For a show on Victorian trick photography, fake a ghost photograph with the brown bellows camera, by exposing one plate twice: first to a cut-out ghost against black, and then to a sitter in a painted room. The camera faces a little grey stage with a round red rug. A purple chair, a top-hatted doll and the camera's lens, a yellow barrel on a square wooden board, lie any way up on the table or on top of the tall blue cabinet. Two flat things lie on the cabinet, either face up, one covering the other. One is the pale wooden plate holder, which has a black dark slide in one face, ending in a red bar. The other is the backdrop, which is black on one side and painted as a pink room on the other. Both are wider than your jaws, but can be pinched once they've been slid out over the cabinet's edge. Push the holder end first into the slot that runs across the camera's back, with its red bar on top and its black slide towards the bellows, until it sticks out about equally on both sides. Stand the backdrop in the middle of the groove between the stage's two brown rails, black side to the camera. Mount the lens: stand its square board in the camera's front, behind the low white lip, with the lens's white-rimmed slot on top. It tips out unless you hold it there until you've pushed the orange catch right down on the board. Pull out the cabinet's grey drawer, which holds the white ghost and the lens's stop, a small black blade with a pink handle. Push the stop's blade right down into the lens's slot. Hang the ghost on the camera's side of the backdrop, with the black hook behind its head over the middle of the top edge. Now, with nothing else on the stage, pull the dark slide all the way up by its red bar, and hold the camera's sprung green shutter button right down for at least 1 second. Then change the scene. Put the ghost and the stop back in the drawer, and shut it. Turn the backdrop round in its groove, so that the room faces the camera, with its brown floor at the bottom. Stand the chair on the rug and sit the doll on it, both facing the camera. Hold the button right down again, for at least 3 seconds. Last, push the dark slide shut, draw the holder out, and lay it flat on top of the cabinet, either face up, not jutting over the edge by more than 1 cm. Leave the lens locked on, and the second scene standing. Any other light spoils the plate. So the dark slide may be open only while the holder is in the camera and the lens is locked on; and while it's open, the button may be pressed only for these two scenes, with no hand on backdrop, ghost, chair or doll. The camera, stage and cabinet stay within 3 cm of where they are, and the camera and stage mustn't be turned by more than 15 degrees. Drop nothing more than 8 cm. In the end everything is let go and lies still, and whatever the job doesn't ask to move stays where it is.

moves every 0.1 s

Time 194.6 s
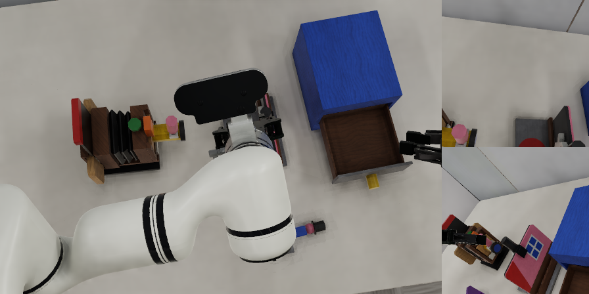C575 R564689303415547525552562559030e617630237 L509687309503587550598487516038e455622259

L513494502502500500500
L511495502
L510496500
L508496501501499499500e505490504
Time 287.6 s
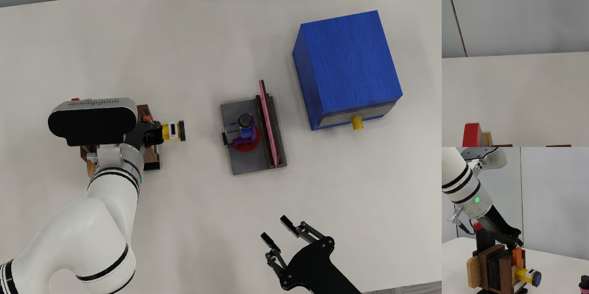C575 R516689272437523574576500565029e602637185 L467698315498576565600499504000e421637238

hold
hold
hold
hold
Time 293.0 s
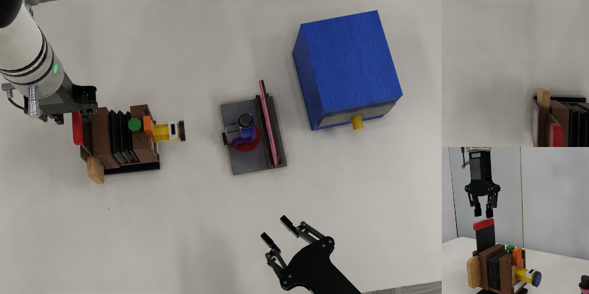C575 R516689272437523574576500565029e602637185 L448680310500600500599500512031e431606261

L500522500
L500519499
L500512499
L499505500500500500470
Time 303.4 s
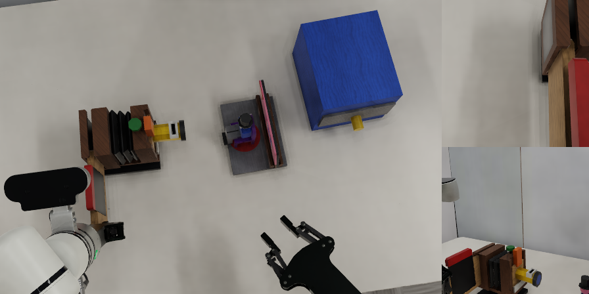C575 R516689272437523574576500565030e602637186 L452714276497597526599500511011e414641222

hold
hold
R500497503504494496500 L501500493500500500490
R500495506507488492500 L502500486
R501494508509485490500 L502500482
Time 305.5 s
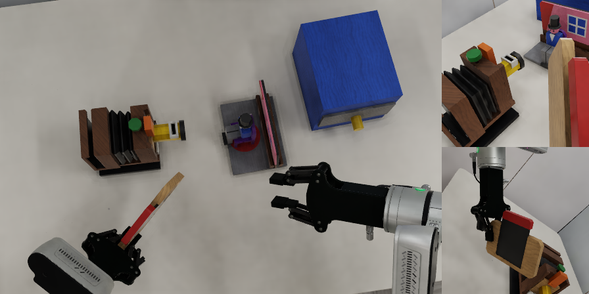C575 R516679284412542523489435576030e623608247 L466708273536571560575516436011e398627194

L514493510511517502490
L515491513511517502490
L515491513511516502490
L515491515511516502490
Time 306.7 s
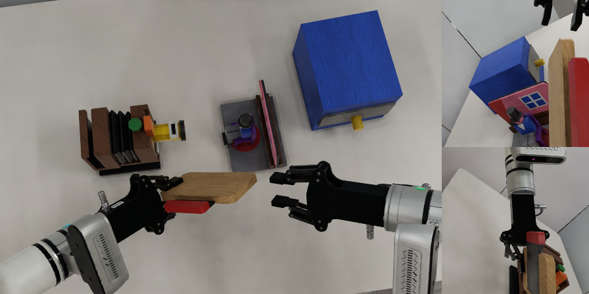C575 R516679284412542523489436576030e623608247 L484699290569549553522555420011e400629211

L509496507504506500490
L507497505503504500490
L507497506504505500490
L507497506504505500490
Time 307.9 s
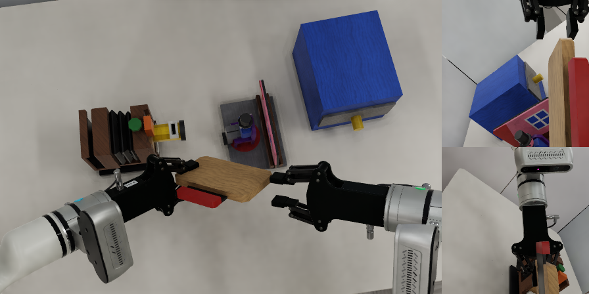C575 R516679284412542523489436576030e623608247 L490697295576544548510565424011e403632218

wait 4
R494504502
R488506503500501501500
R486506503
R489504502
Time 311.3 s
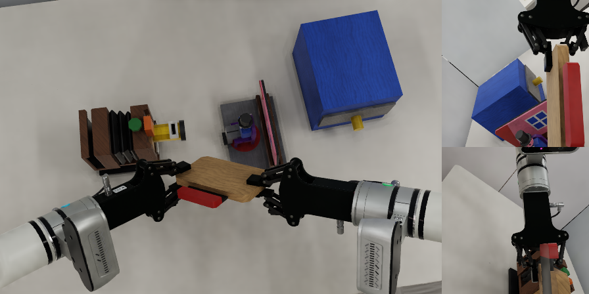C575 R508683286412542524490436576011e619616249 L485693292576543548510565424020e400629215

L471487484
R511500508506506499490 L482493490
R523499515513511497490 L493499496
R531505514513514496490
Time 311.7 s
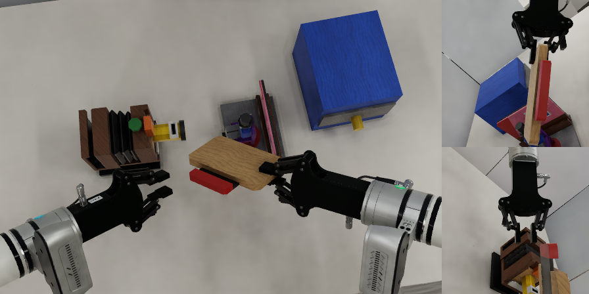C575 R514682291416540538495426567011e621620239 L479691289576544548510565424020e397625210

R531505514512514496490
R529506514512513496490
R528506515513513497490
R528508517513514497490
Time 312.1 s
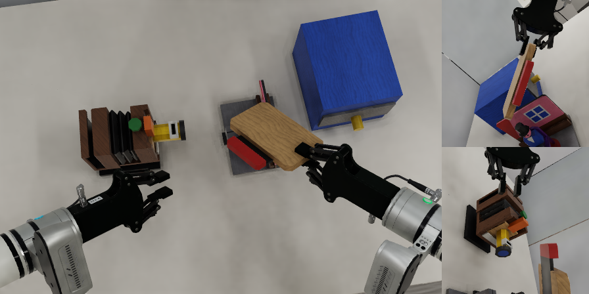C575 R526684299428535560500414550011e620630218 L479691289576544548510565424020e397625210

R528509517513514497490
R527510517513514498490e477522469
R528511518514513498490e476520478
R529511520512514500490
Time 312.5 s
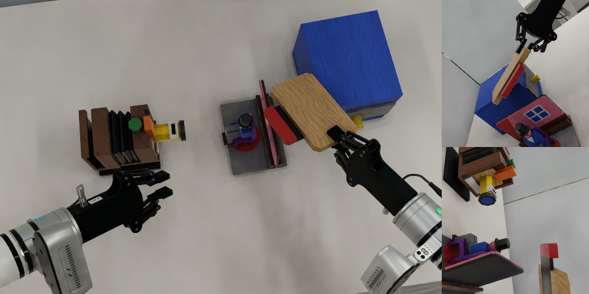C575 R539688307442524578503405531011e611639206 L479691289576544548510565424020e397625210

R527511519514513498490
R514507510508508499490
R512507510507507499490e486511505
R517508514510508498490e485513511
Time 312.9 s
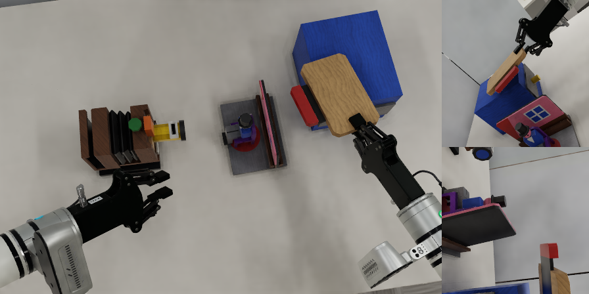C575 R547691313454513588502401516011e603645204 L479691289576544548510565424020e397625210

R518511514508509500490
R512506511507507500490
R509505508506505499490
R506505507505504499490
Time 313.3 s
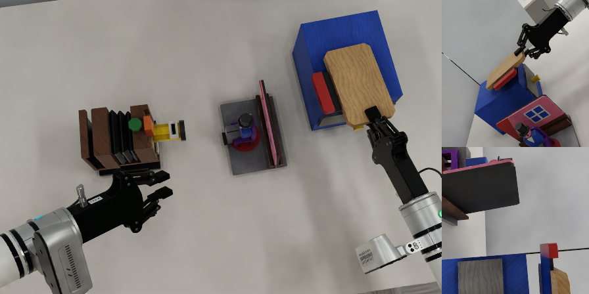C575 R554695317463506593501400507011e597650208 L479691289576544548510565424020e397625210

R504503506504503500490
R503502504503502500490e496504511
R503502504503502500490e498502511
R503502504
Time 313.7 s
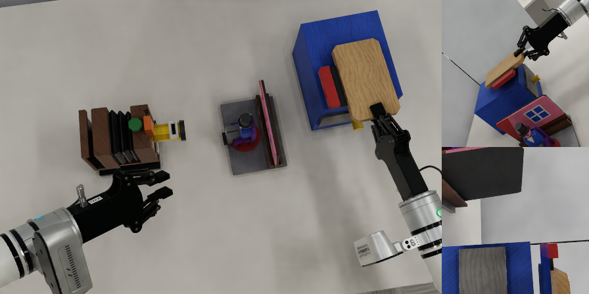C575 R556696319466502594501400502011e594652212 L479691289576544548510565424020e397625210

R503502503502501500490
R502503502502502499490
R502502502
hold
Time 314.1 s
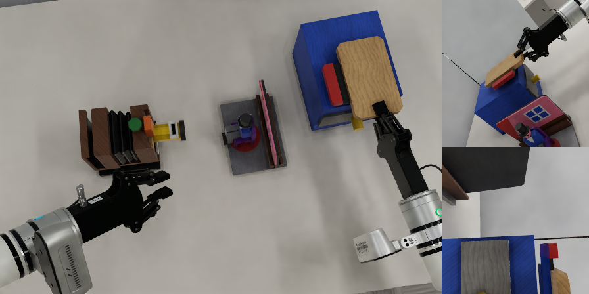C575 R557697320468500595500400500011e592653214 L479691289576544548510565424020e397625210

hold
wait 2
R500501501
hold
R500506500
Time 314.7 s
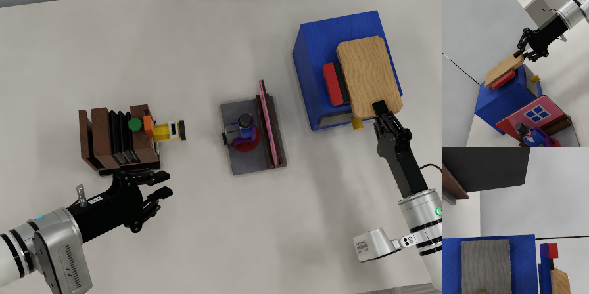C575 R557697320468500595500400500011e592653214 L479691289576544548510565424020e397625210

R500511500
R499510500
R498504501
R499501501501499500514
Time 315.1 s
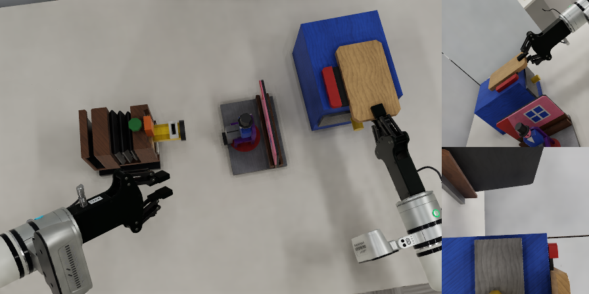C575 R557700320468500595500400500011e590654217 L479691289576544548510565424020e397625210

R499500500501499500510
R499500500500500500508
R499502500
R500503499
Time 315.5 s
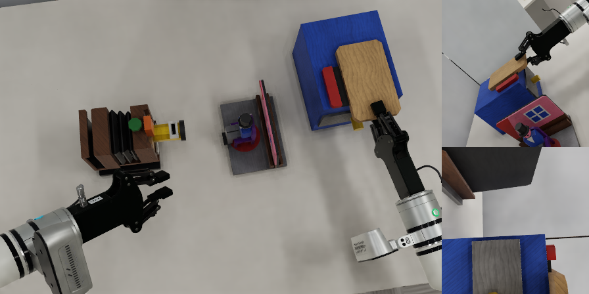C575 R557700320468499595501400500020e589654217 L479691289576544548510565424020e397625210

hold
R504500486
R509500472
R510502473
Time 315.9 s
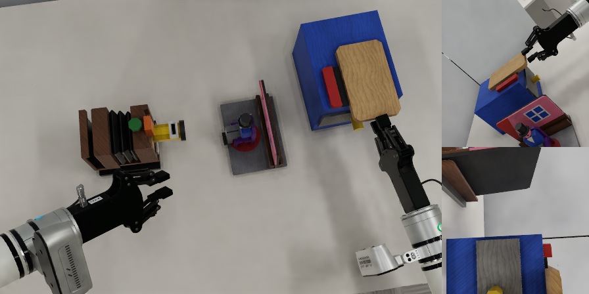C575 R559700314468499595501400500020e590653214 L479691289576544548510565424020e397625210

R501501490
R491498501
R487498504
R487498504
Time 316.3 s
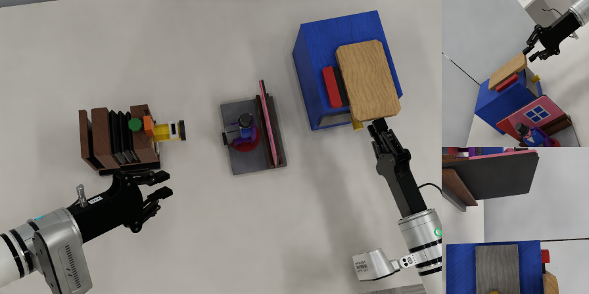C575 R556699313468499595500400499020e590653212 L479691289576544548510565424020e397625210

R493500502500500500480
R498500501500500500480e503499503
R500501500500500500490e504499503
hold
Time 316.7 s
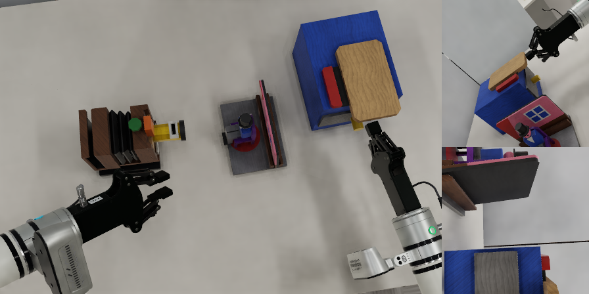C575 R555699314468499595501400499000e590653213 L479691289576544548510565424020e397625210

hold
hold
R499500507
R498500514
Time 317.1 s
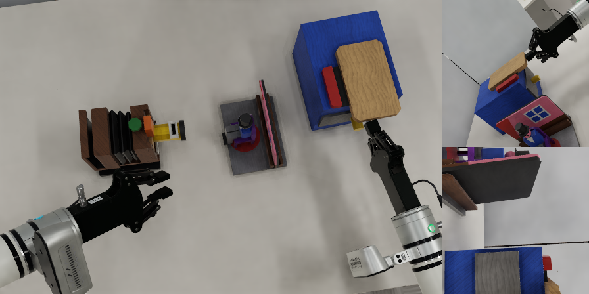C575 R555699315467499595500400499000e590653214 L479691289576544548510565424020e397625210

R497499518
R496500517
R496500517
R496500517
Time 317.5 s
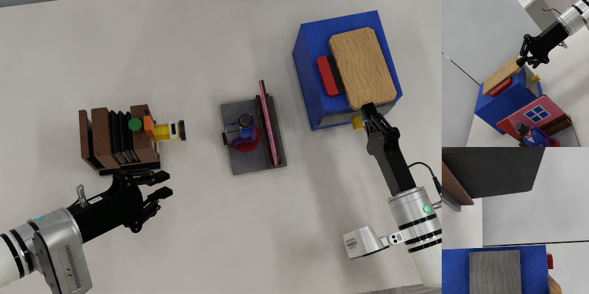C575 R553699322467499595500400499000e589654219 L479691289576544548510565424020e397625210

R497499512
R498500506
R503499488500500500540
R505497476500500500540
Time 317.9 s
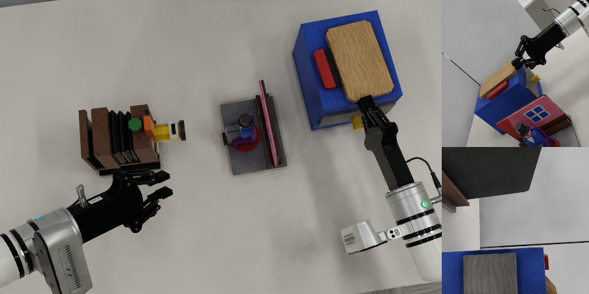C575 R553698321467499594501400499019e590654218 L479691289576544548510565424020e397625210

R507499474499500499540
R510487473499501500531
R511475469500500500518
R510484479500500499508e519486476
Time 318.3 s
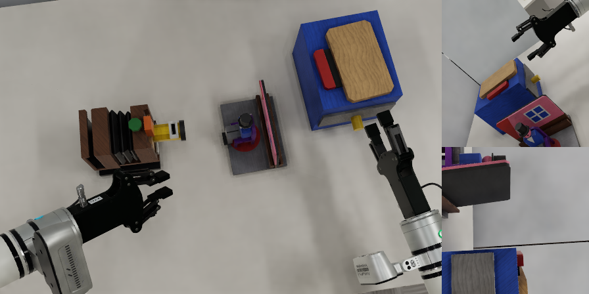C575 R556692311467499594501400499058e595650206 L479691289576544548510565424020e397625210

R506498492
R502501499
hold
hold
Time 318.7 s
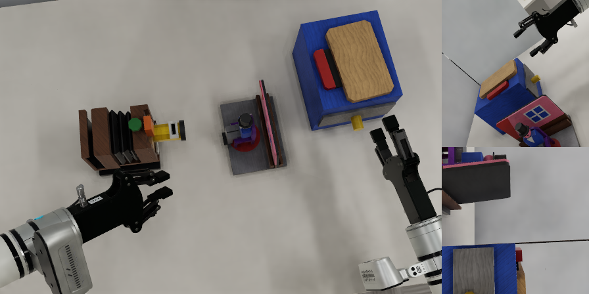C575 R557692310467499595500400499059e597649205 L479691289576544548510565424020e397625210

hold
hold
hold
hold
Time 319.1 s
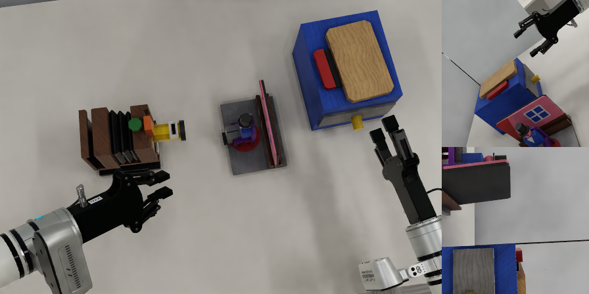C575 R557692310467499595500400499059e597649205 L479691289576544548510565424020e397625210

hold
hold
hold
hold
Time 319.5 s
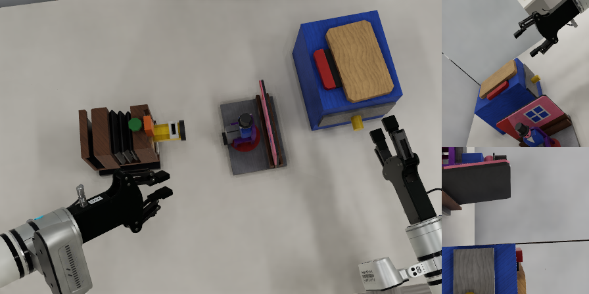C575 R557692310467499595500400499059e597649205 L479691289576544548510565424020e397625210

hold
hold
hold
hold
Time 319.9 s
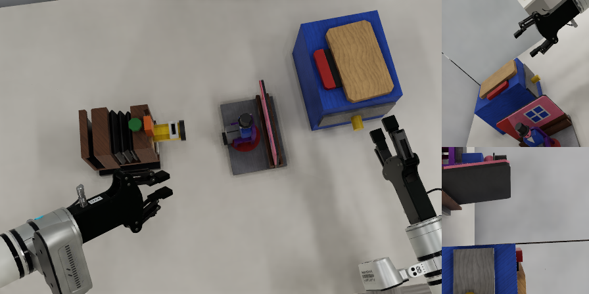C575 R557692310467499595500400499059e597649205 L479691289576544548510565424020e397625210

done
